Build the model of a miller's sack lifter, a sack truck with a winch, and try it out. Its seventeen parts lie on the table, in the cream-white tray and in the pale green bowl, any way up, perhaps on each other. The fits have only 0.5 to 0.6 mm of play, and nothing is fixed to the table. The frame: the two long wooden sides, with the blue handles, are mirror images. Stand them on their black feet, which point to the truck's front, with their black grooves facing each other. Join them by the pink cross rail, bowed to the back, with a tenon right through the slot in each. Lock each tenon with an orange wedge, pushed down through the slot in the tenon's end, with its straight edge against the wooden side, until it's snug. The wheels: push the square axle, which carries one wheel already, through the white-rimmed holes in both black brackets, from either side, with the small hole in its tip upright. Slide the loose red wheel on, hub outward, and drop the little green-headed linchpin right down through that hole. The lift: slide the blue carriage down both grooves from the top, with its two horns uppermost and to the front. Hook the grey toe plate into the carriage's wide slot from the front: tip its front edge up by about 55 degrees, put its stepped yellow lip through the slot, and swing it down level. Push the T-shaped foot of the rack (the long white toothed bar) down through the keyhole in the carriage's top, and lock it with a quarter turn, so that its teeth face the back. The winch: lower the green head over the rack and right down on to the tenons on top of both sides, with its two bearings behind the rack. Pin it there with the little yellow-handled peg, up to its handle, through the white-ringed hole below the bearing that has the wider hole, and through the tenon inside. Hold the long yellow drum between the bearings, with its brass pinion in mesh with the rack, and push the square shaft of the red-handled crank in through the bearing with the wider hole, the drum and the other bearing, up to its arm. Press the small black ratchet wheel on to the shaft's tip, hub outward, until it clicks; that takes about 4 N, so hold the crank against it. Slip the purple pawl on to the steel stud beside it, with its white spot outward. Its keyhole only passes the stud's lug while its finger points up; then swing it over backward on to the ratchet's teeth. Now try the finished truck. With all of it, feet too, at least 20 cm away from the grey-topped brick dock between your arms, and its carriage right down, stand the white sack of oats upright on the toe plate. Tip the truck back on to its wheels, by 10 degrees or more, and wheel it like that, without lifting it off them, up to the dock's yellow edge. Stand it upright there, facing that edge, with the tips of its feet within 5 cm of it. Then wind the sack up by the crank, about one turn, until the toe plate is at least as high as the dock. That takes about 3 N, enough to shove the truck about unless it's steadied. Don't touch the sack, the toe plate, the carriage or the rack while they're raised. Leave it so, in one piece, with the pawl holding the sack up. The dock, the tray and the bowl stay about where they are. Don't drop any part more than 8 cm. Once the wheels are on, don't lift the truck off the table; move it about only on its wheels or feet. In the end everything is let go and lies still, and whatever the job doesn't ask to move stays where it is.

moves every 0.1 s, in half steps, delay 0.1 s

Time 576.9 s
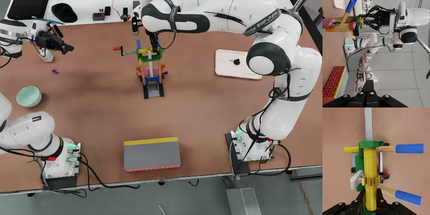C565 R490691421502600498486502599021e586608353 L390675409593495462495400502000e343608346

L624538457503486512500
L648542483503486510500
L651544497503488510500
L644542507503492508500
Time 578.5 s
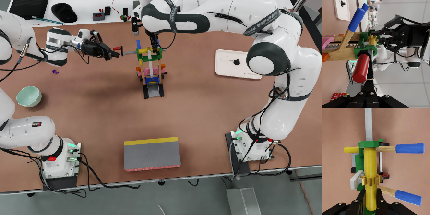C565 R490691421502600498486502599021e586608353 L444690412596500470500400500000e358607349

L504500498
hold
hold
L498498498
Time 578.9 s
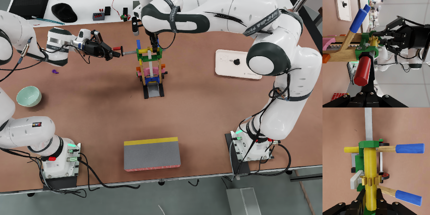C565 R490691421502600498486502599021e586608353 L445690412596500471501400501000e358607349

L496498498
L502498500
L508498501
L514498501502500500500
L518500502
L520500502
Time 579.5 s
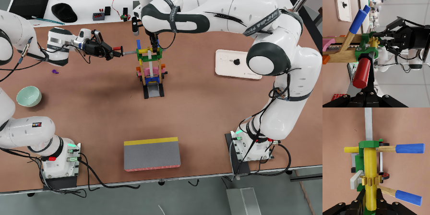C565 R490691421502600498486502599021e586608353 L446690412596501471501400500000e358607348

L520500502
L518500502
L520502502
L522502502
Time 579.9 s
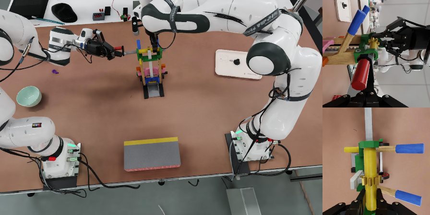C565 R490691422503600498486502599021e586608353 L448690413596501471501400500000e359607348

L522502502
L524502502
L526502502
L524502502
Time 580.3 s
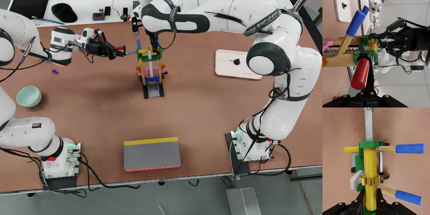C565 R490691421503600498486502599021e586608353 L451690413596502471502400499000e360607348

L524502504
L526502504
L524502504
L526504504
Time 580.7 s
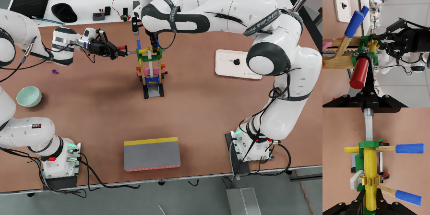C565 R490691421503600498486502599021e586608353 L453689413596502471502400499000e361607348

L526504504
L524504506
L526506506
L528506506
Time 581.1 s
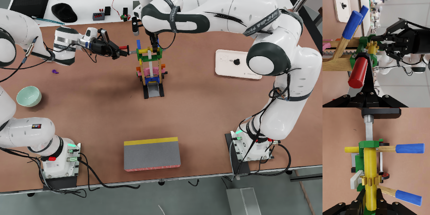C565 R490691421503600498486502599021e586608353 L455689413596502471502400499000e362607348

L526506506
L525508508
L527508508
L525508508
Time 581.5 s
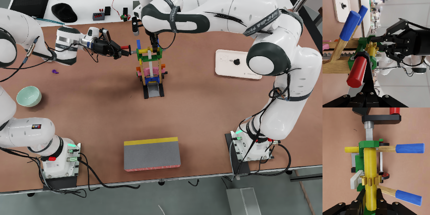C565 R491691421503600498486502599021e586608353 L458689413596503471503400499000e362607348

L527508508
L527508510
L525508510
L525508510
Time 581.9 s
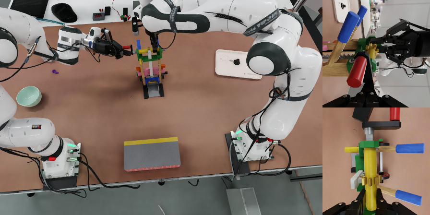C565 R491691421503600498486502599021e586608353 L460689413596503471503400499000e363607349

L523508510
L525508508
L525508508
L521508508
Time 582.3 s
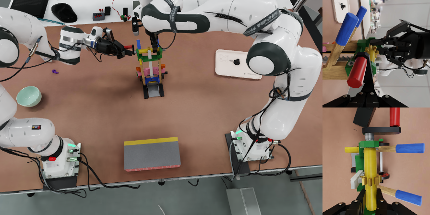C565 R491691421503600498486502599021e586608353 L462689414596503471503400499000e364608350

L517508508
L513508507
L513508507
L511508507
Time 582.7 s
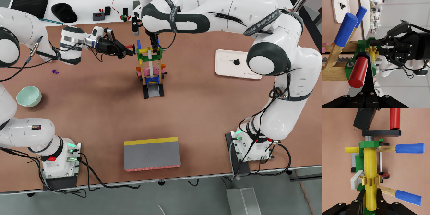C565 R491691421503600498486502599021e586608353 L463689414596503471502400499000e364608350

L509506507
L504504504
L496500504
L496496500
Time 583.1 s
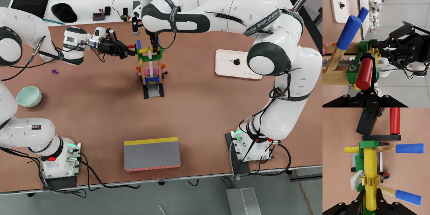C565 R491691422503600498486502599021e586608353 L465691415596501471501400500000e364610353

L496494498
L496494498
L496496496
L496496496
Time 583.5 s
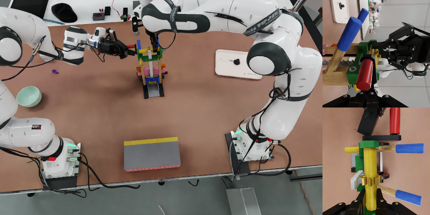C565 R491691421503600498486502599021e586608353 L465690415596501471501400500000e364610353

L496496496
L496498496
R498500500500500502514 L496498496
R498500500500500502507 L496498496
R498500500500500502507 L496498496
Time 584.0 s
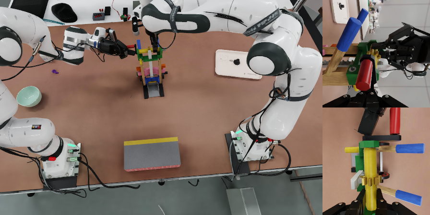C565 R491691421503600498486502599023e586608353 L465690415596501471501400500000e364610353

L496498496
R504502500 L496498496
R506504501 L496498496
R506504501 L496500496
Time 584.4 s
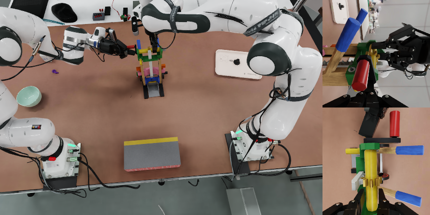C565 R490691421502600499486502599028e586608353 L465690415596501471501400500000e364610353

R506504501 L497502494
R504504502 L497502494
R504502502 L497502494
L497502494
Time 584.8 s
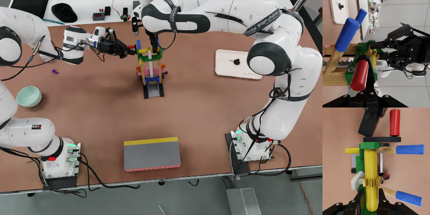C565 R490691421502600498486502599028e586608353 L465690415596501471501400499000e364610353

L496502496
L498502498
hold
hold
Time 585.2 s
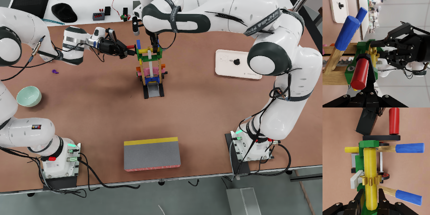C565 R491691421502600498486502599028e586608353 L465690415596501471501400500000e364610352

hold
R500484500
R500470500
R500450500
R500436500
R506414503499502494500
R511400507497506490500
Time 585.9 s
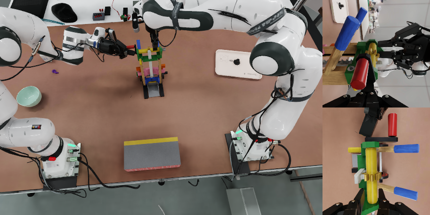C565 R491685421501600499486501599028e588607352 L464690415596501471501400500000e364610352

R546406524495512484523
R578418543496518480523
R611458560496524478523
R628488570496526476511
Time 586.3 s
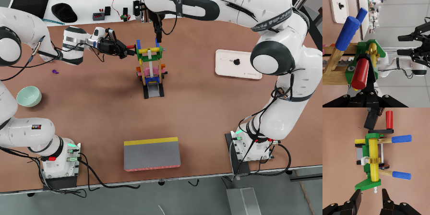C565 R498671423505600496489505599046e589607353 L464690415596501471501400500000e363610352

R638516569498526474500
R643532563499524472500
R646544555499522470500
R648548549499522470500
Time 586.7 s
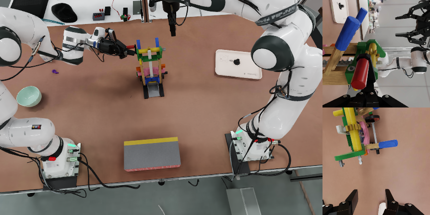C565 R517673434514599491502509600051e592606356 L464690415596501471501400500000e363610352

R649552545499520470500
R647554543499520470500
R645556543499520472500
R643558543499520472500
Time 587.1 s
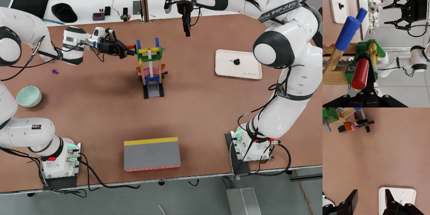C565 R538682441523596486514511598051e595606358 L464690415596501471501400500000e363610352

R641562545499520472500
R636566548499520472500
R632572552501520472500
R628578556501520470500
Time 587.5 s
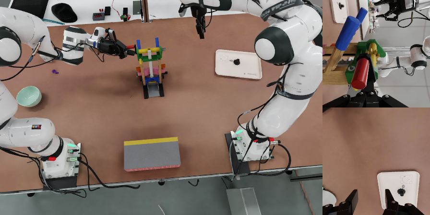C565 R559691446531593479526513596051e598606361 L464690415596501471501400500000e363610352

R625584557501520470500
R623588559501520468500
R623590559501520468500
R621592557501520468500
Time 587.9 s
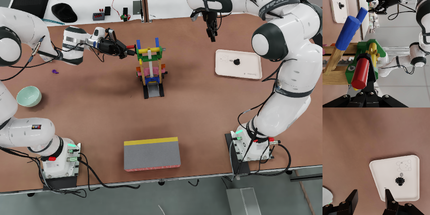C565 R578703452538589473536513592051e598609366 L464690415596501471501400500000e363610352

R620594555501522468500
R620594553501522468500
R620596551501520466500
R618598551499520466500
